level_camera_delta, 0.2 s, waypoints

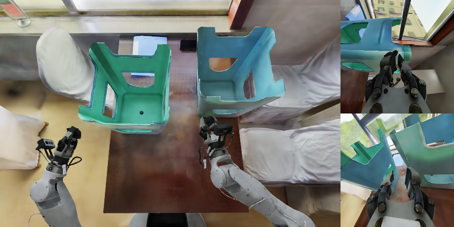R 154 824 245, -26 9 96, 92 34 21, 32. L -398 796 191, 30 -10 95, -12 -99 -6, 0. Camera 1205, 0 95 31, 100 0 0

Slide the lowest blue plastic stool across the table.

R527520497502504496515 L524505478500503500500
